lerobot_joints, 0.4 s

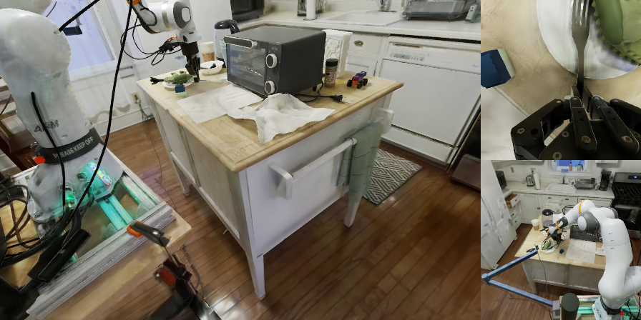R joints 22 39 7 -99 -7 137 90, 589 323 33, 1 0 -100, 82 57 1, 12. Camera -18 -644 377, 51 61 -60, 71 -70 -11
{"j1.pos": 22.2, "j2.pos": 38.7, "j3.pos": 7.3, "j4.pos": -99.0, "j5.pos": -7.5, "j6.pos": 137.0, "j7.pos": 89.7, "grip.pos": 13}

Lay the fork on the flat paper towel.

{"j1.pos": 19.2, "j2.pos": 23.4, "j3.pos": 5.8, "j4.pos": -115.4, "j5.pos": -2.3, "j6.pos": 138.2, "j7.pos": 94.8, "grip.pos": 0}
